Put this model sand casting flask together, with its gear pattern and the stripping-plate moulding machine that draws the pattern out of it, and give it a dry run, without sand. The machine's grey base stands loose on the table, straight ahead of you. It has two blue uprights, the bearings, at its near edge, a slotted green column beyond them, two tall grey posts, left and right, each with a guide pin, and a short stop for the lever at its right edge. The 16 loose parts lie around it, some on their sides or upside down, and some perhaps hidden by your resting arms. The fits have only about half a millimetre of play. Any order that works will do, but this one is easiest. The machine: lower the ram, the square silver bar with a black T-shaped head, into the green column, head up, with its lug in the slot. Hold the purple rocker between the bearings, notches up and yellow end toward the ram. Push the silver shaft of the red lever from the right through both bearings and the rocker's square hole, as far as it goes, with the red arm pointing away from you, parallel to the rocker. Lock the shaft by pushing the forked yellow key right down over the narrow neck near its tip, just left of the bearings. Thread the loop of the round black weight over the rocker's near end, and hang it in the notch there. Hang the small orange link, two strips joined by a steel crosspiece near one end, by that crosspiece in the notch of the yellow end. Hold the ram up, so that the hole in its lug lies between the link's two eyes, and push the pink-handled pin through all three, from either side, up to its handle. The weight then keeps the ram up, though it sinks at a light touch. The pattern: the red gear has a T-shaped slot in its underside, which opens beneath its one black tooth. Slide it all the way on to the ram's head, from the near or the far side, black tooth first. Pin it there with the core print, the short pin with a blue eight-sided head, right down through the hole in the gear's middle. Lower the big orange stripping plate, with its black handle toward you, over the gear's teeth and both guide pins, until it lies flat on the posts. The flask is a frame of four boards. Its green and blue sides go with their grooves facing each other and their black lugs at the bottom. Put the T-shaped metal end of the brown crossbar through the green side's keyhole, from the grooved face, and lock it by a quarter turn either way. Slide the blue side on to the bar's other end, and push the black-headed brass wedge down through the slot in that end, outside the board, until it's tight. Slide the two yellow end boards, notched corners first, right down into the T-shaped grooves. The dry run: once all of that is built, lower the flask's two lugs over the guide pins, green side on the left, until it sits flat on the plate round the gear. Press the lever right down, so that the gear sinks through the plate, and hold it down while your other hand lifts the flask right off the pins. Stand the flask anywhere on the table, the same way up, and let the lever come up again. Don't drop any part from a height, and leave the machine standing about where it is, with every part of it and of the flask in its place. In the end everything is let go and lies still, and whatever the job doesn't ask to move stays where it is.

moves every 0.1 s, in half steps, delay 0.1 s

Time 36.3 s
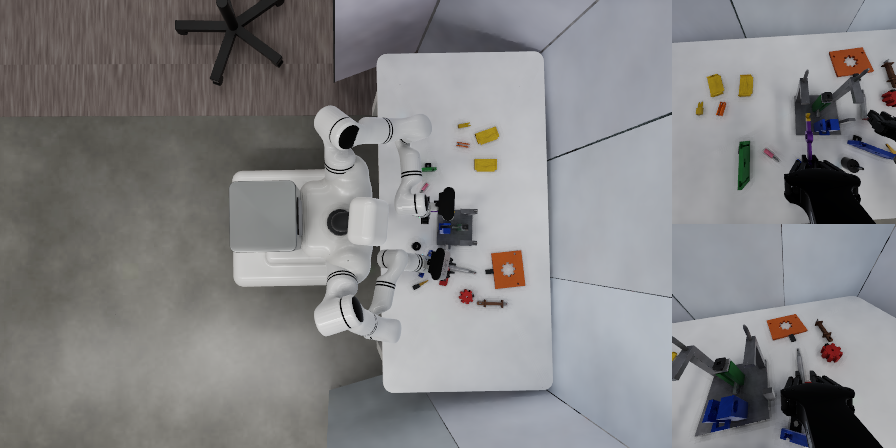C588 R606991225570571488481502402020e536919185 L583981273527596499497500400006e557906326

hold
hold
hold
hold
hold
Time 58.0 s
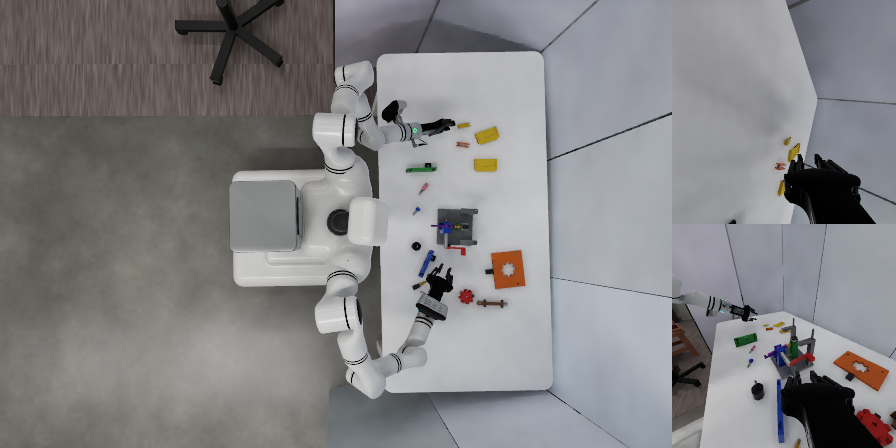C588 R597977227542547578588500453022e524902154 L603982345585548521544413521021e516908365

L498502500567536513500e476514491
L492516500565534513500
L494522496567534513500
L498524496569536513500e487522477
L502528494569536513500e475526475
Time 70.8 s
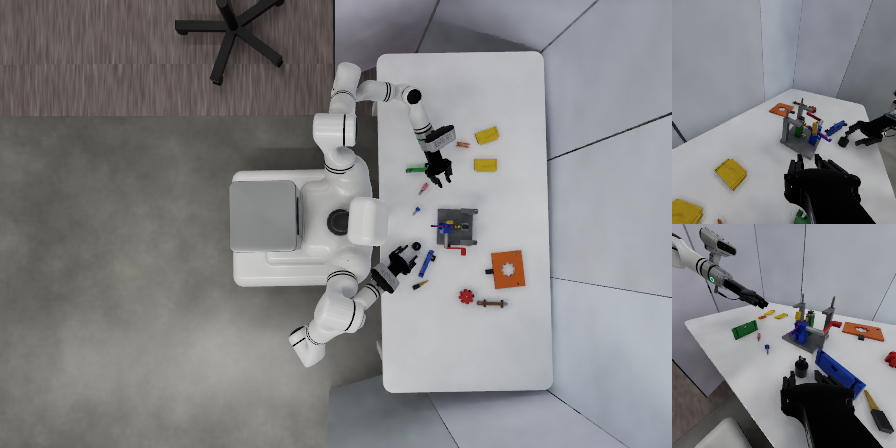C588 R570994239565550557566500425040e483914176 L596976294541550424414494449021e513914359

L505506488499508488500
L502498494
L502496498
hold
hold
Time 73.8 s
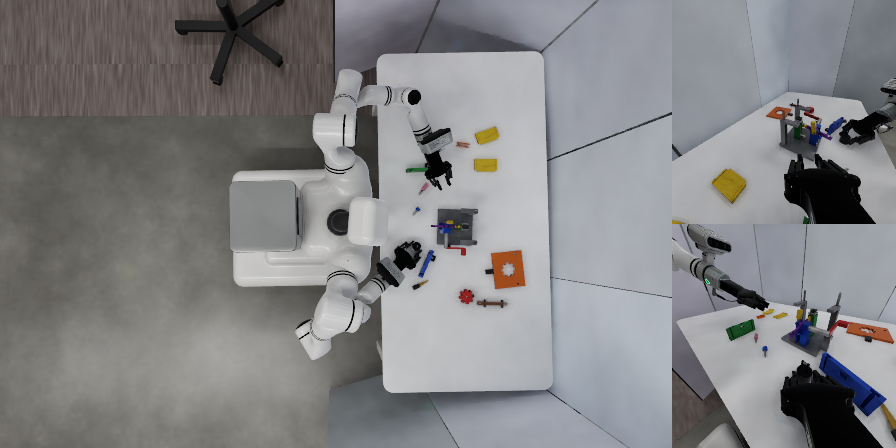C588 R575998244565550557566499425031e488918181 L597977293541547422412500453021e514917355

R498502498500500500491
R498502498500500500491
R498502498500500500491
R500486498
R500470498
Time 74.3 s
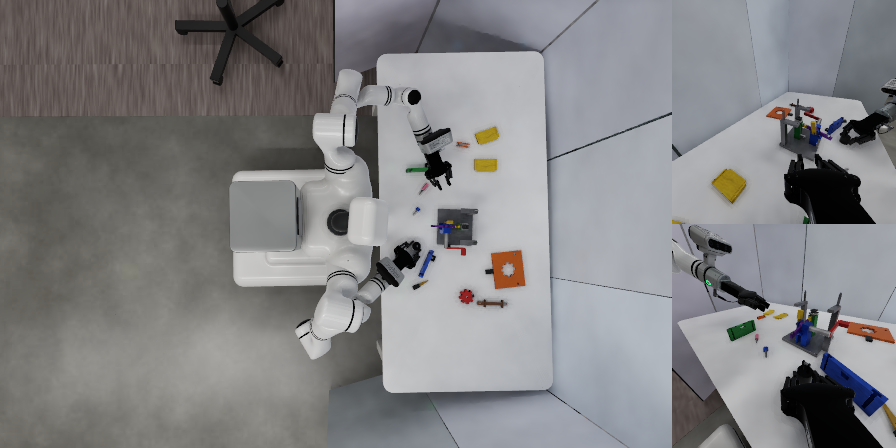C588 R575998244565550557566500425030e488918179 L597977293541547422412500453021e514917355

R498458508500490496490
R493462516500482492490
R496468538499470482490
R497468564501460476490
R515498575503490486490
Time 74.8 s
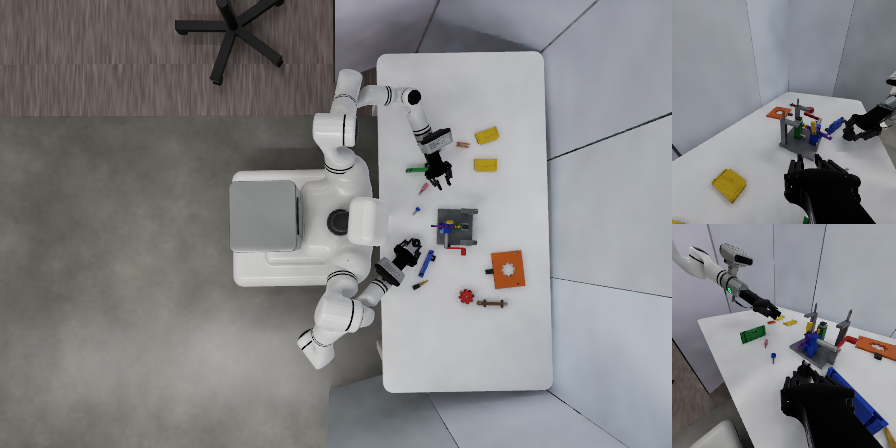C588 R574990250558544568579492439030e490917178 L597977293541547422412500453021e514917355

R533528576504522498490
R535526560506530504490
R540510538506524502490
R537498516504512500490
R532490509
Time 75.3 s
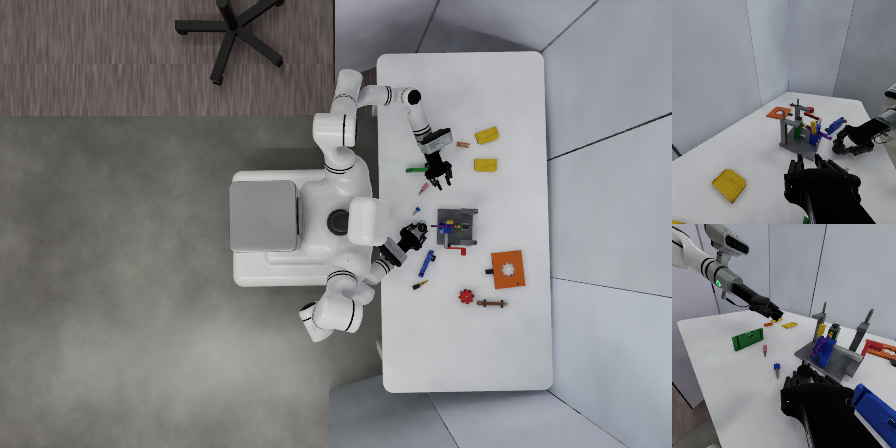C588 R581996260568544559568492427030e490923193 L597977293541547422412500453021e514917355

R522488505
R510490504
R504494502
R504494502
R504494502
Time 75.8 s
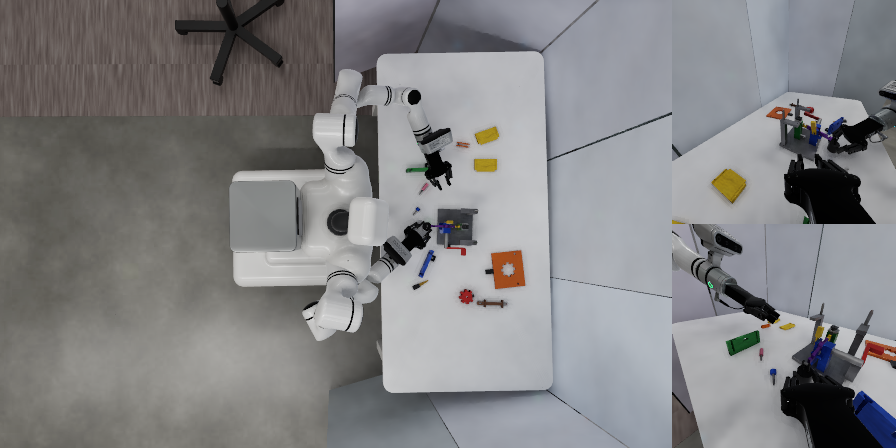C588 R584995261568544558568493427030e492923193 L597977293541547422412500453021e514917355

R502494502
R502494502
R502496502
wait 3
R500500502500502500490
R502498504500504498490
R506498502
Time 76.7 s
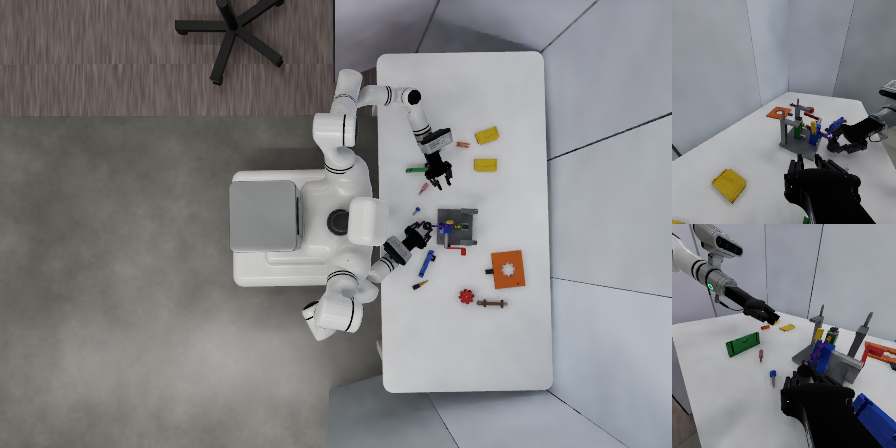C588 R585994261569543558567492426030e492923194 L597977293541547422412500453021e514917355

R510496500
R512496501
R510498498
R512498499e515502485
R514498497e517502485
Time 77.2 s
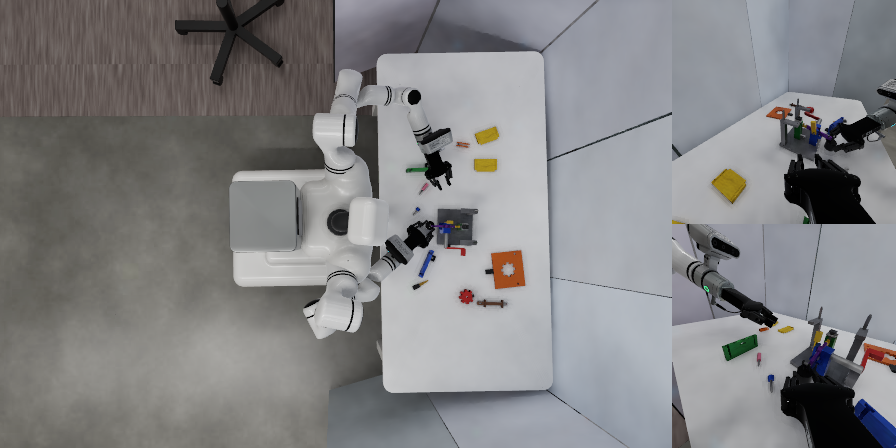C588 R587994262569542558567491426030e493924194 L597977293541547422412500453021e514917355

R500500500500500500490
R500500500
hold
hold
hold
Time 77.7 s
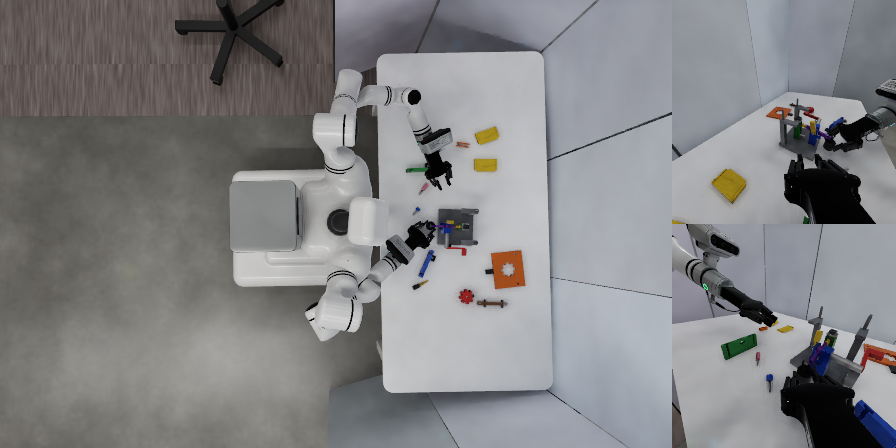C588 R587994262569543558567491426030e495924193 L597977293541547422412500453021e514917355

R506498502
R512496501
R508498498
R508500498
R508502498
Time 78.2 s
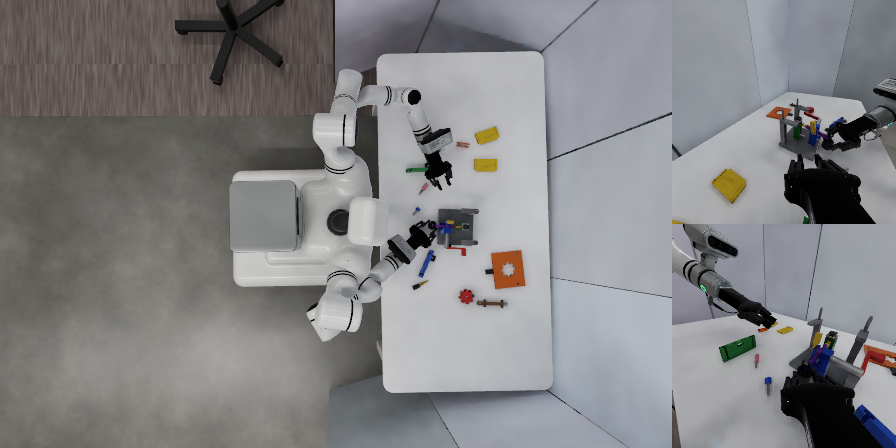C588 R589993262569542558567492426030e496924193 L597977293541547422412500453021e514917355

R506506498
R504510500
R504508500
R502510500e512502495
R500508500
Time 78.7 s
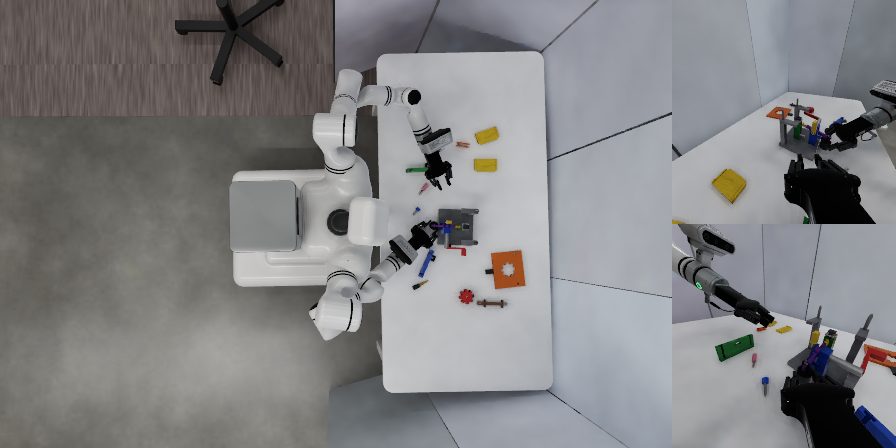C588 R590995262570542558567491426030e498925193 L597977293541547422412500453021e514917355

R500508500
R498506500
hold
hold
hold
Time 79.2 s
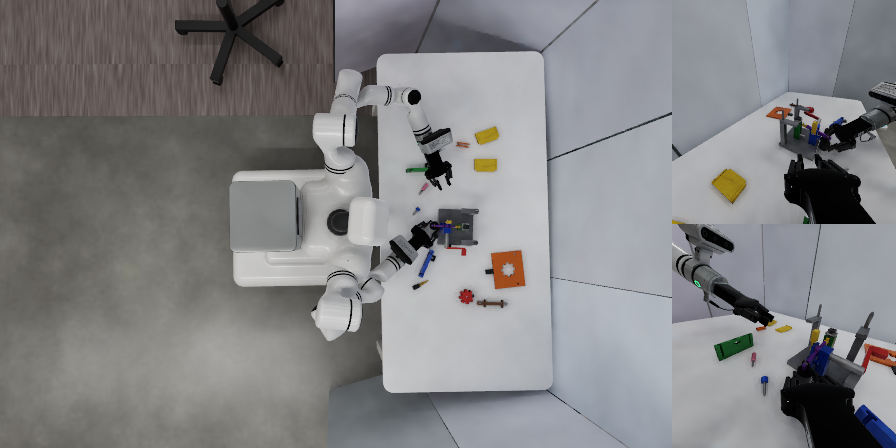C588 R591996262570542558567492426030e499925193 L597977293541547422412500453021e514917355

hold
hold
R498502500500500502514
R498502500500500502509
R500502500500500500505
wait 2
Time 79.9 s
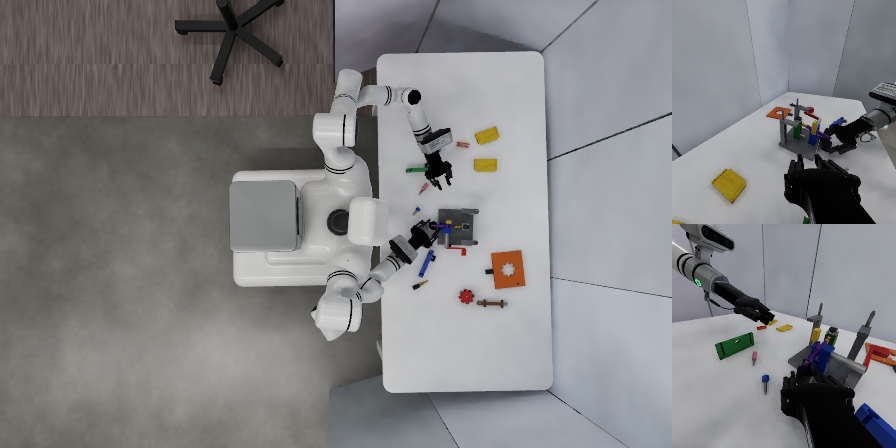C588 R590996262569543558567492426038e499925192 L597977293541547422412500453021e514917356

hold
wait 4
R490484492 L505498518504496506500
R481472485 L512496535506492510500
R469466469498498502500 L519498563515486519500
R466460458498494504500 L522498579519480529500
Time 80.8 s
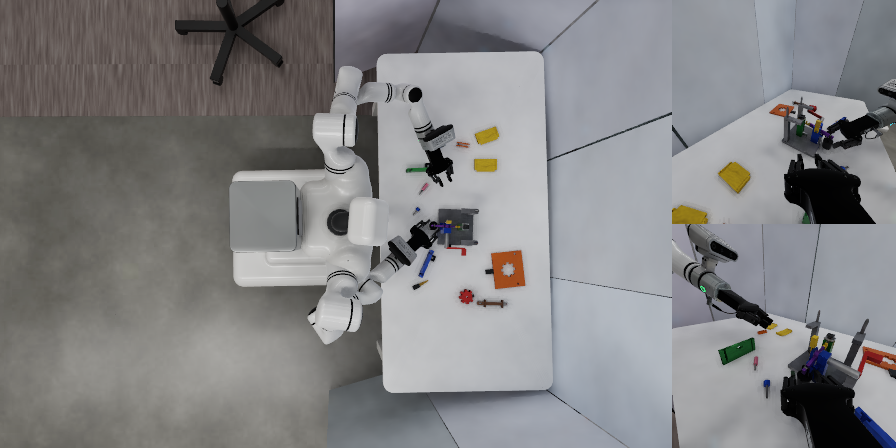C588 R588989260569541559567493426038e498921184 L598977299541554426415493447021e515913360

R477448427496486506500 L526498583525476529500
R491440397496480508500 L524502581527474531500
R516446379494474506500 L521506573527474529500
R532454375494470506500 L523508571529472527500
R549476390494468506500 L519514563529470525500
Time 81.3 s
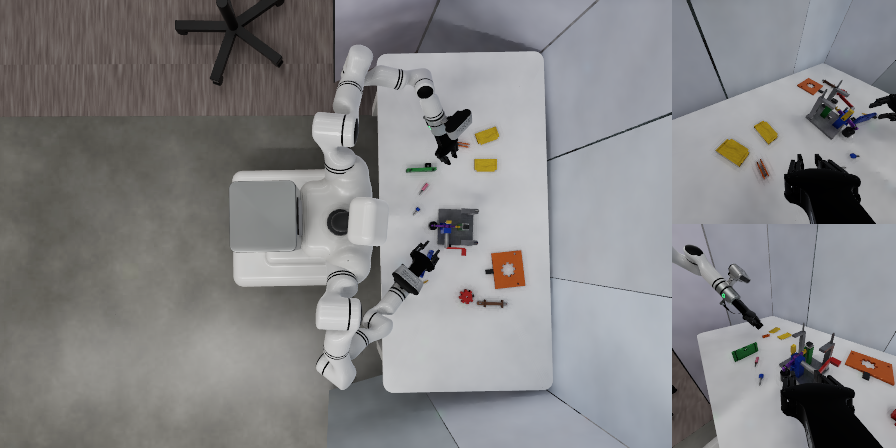C588 R587975241557544569577499437038e506908159 L603978317538576448434482427021e521902369

R558500409496468504500 L523516559529468523500e548474502
R546516456498476502500 L520524553529468521500e553488488
R528524499500486500500 L518530545527468521500
R505518518502492500500e519522521 L515544531525470519500
R498508510 L519550525523470515500
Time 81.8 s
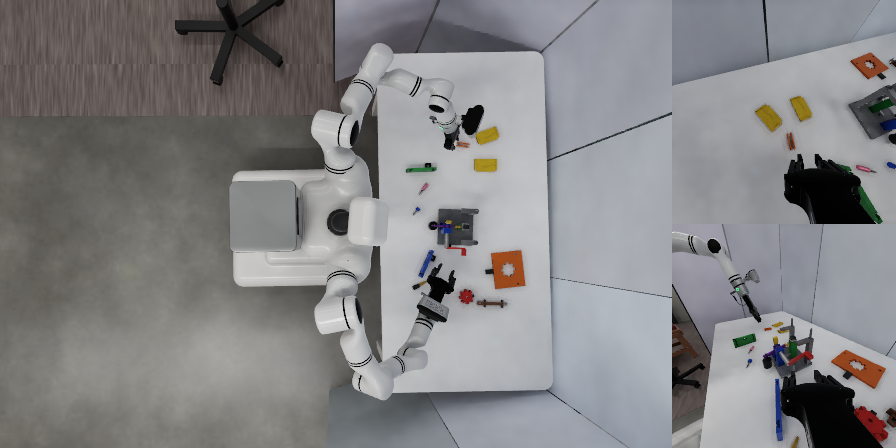C588 R598978227541547578588501453038e529898153 L608987332529594483468493405021e535897367

L512546511516480509500
R498504496 L510538500510490504500
L504522498506494502500
L504504496
hold
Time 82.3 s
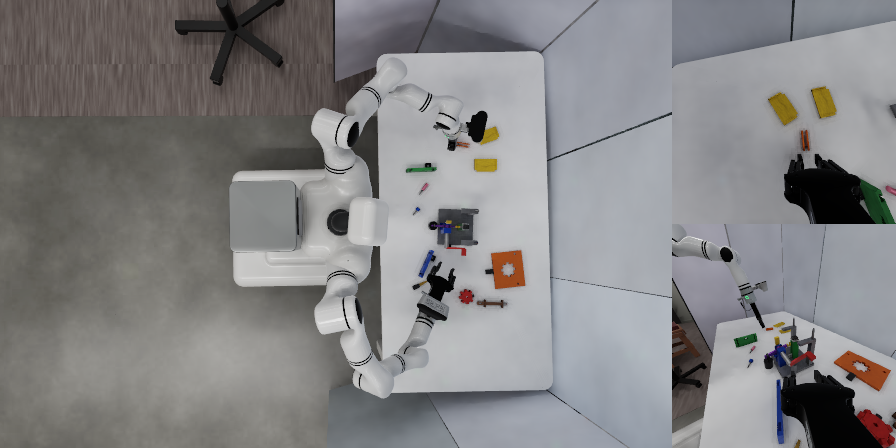C588 R597978227541547578588501453038e529899154 L609994334526596494479500402021e542900360

hold
hold
L516500497
L532502493500496502500
L541502488500494500500
L539502484500494498500
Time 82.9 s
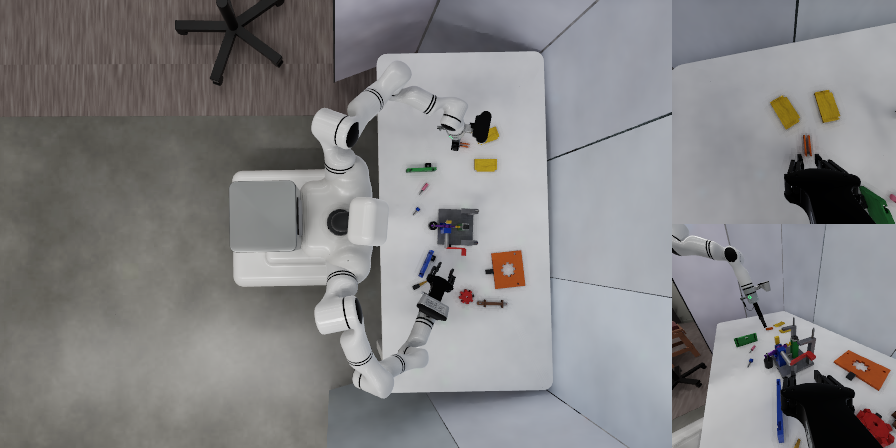C588 R597978227541547578588501453038e529899154 L613995334525597495481500402021e545900358

L533504487
L520500493
L512506495
L508514496
L508514494498498500500
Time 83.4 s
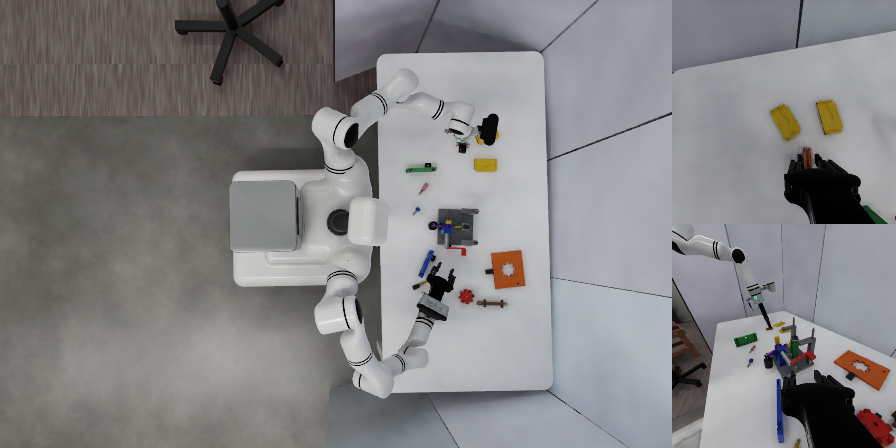C588 R597978227541547578588501453038e529899154 L618997332525597496484501401021e549900353

L506510494
L506510494
L504512496
L504512496
L504508496
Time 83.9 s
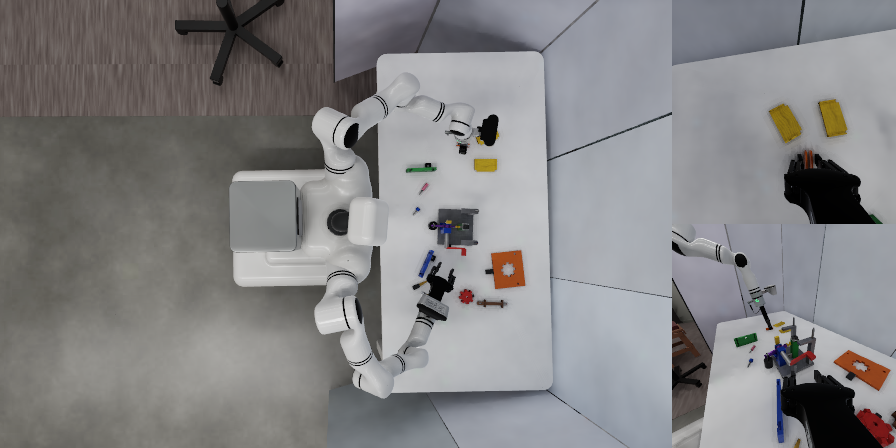C588 R597978227541547578588501453038e529899154 L619999332525597496485500401021e550902350

L502502496
L502500496
hold
hold
hold
R500500500500500500483 L502500500500500500485
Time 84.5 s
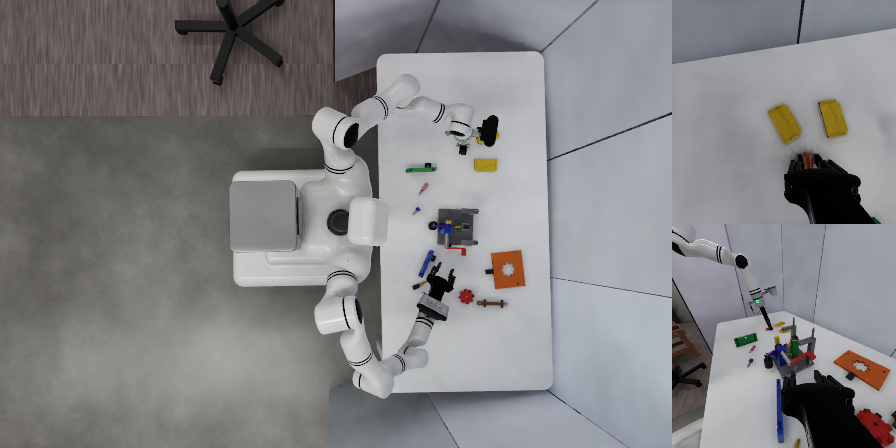C588 R597978227541547578588501453038e529899154 L619999331526597496485500401021e551902350

R500500500500500500483 L500500500500500500485
R500500500500500500490 L502498498500500500491
L500500500500500500495
L500500500500500500495
L500500500500500500495
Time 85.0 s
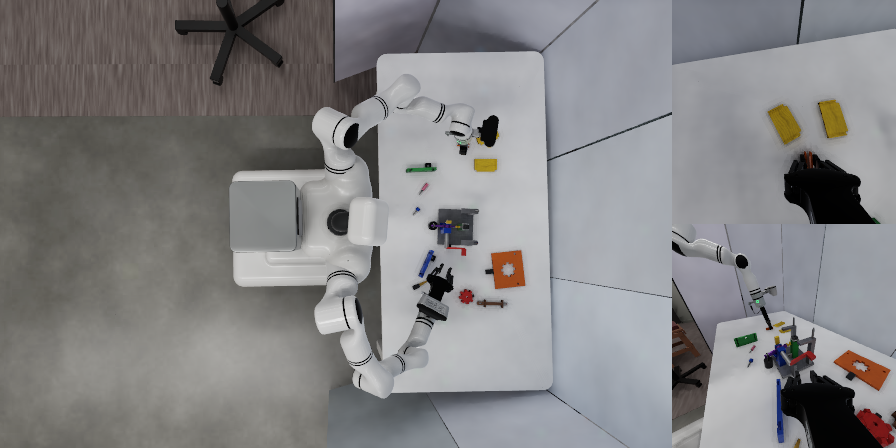C588 R597978227541547578588501453022e529899153 L619999331526597496485500401012e551901350

hold
R495490516 L500482500
R491480530498500500500 L500464500
R477468555494498500500 L494448496492486506490
R469462573492498500500 L484442489481474513490
R462456590492498500500 L470434463473460519490
R462460594490500498500 L455428438469450525490
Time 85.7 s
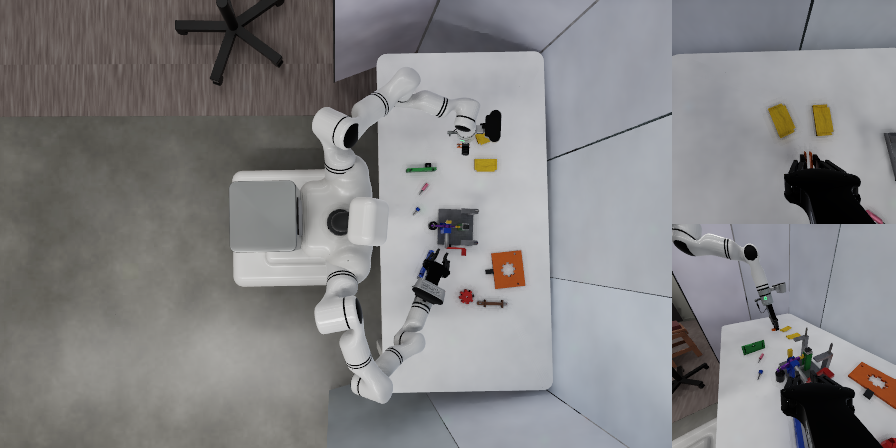C588 R592970242540549577589499454022e529896151 L617990328520597489499489401012e551898353

R463462604490498498500 L444436421469450531490
R465466607490498500500 L442442419470450533490
R471476607492496498500 L440448413472450537490
R473490603494496498500 L438454411474450539490e501518482
R483506573496498498500 L436464409476452541490e501526474
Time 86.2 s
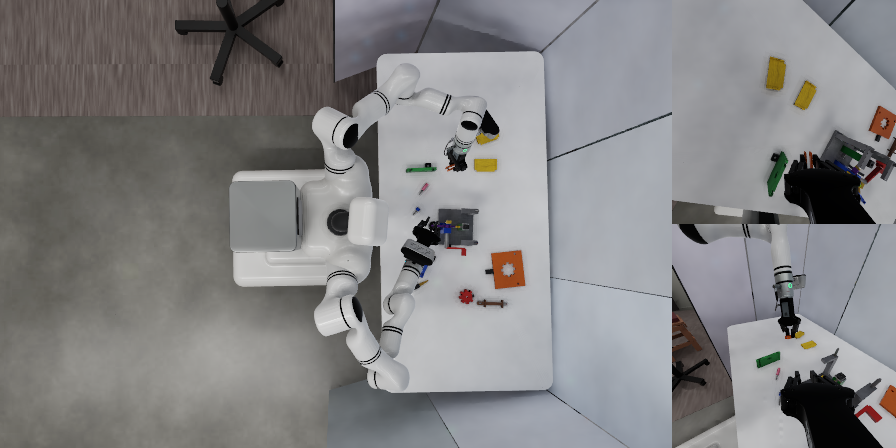C588 R583963267540555573589493456022e539897157 L602974307502595468551471419012e552896353

R490514552498498500500e530522543 L434476409478454543490
R499516520e519508523 L442490419480458543490
R500500510 L449500426482460543490
L466514452490470534490
L479520471493484522490
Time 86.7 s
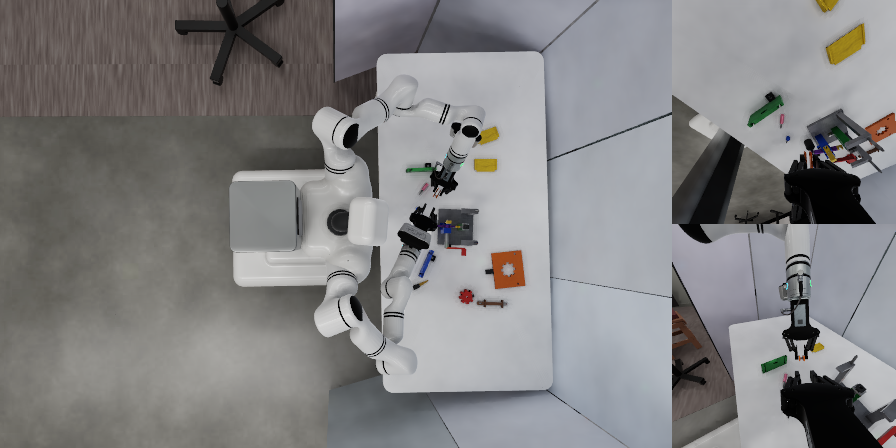C588 R582965276540556573590492457022e545901165 L588970286485585449587487452012e552902347

L493512488498492510490
L498502494
hold
hold
hold
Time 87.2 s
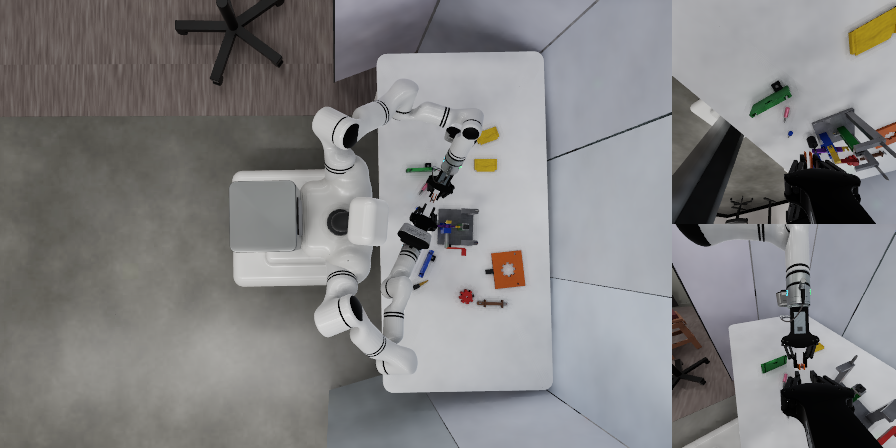C588 R582965276540556573590492457022e545901165 L586972284482582447590492457012e552904345

hold
R506506510498498498500
R509510516
R507510514
R503508512
R504508510
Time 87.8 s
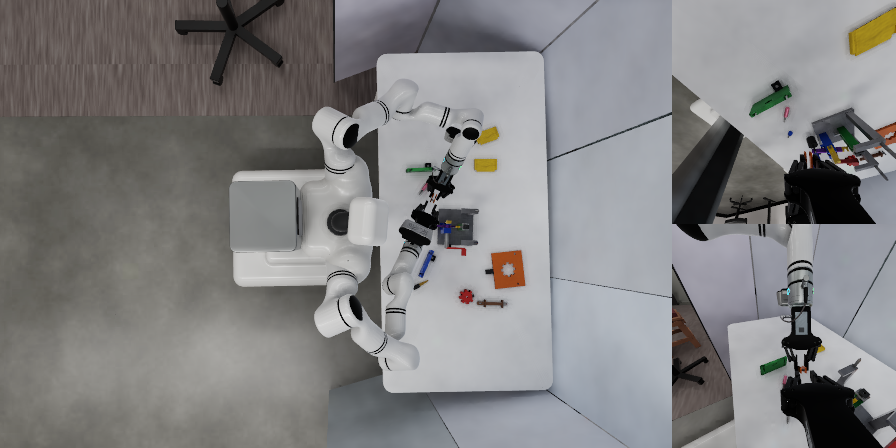C588 R583966278540556572590491458022e547902168 L587972284482583447590492457012e552904345

R506508510498500498500
R506508508e494514510
R504508508e492514508
R502510508
R502506508
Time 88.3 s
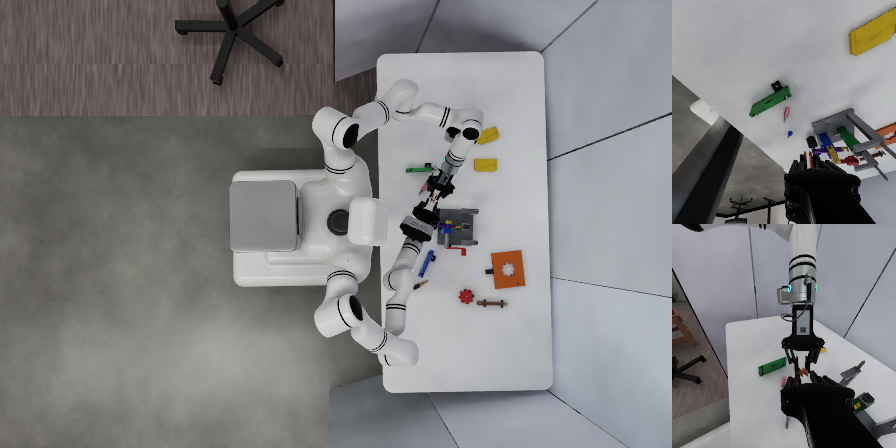C588 R585968281540557572590490457022e547905170 L587972284482583447590492457012e552904345

R502502504
hold
hold
hold
R500502500500500500485
R500502500500500500485
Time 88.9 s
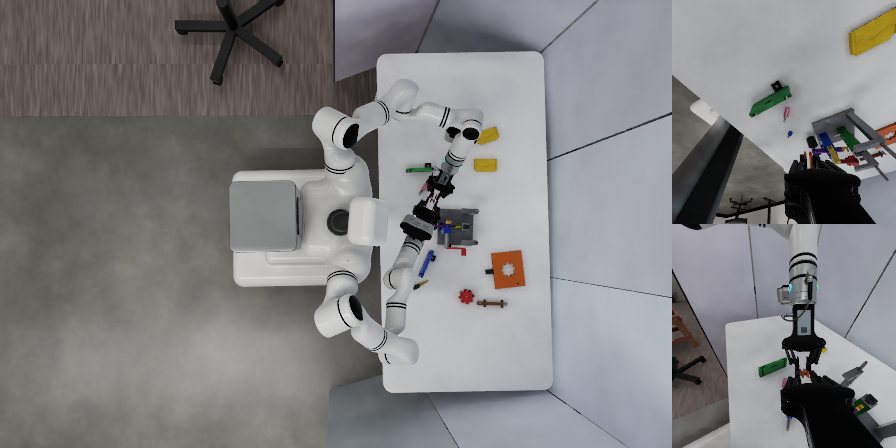C588 R585968281540557572590490458015e547905171 L587972284482583447590492457012e552904345

R500500500500500500492
R500500500502500500495
R500500500500500500495
R498500500500500500495
hold
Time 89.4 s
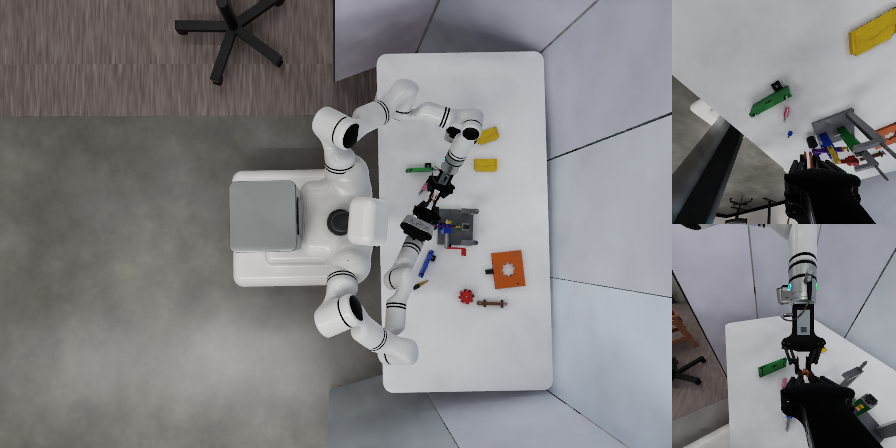C588 R585968281540556572590490457012e546905171 L587972284482583447590492457012e552904345

hold
hold
hold
L500500502500500502514
L500500502500500502509
L500500500500500500507
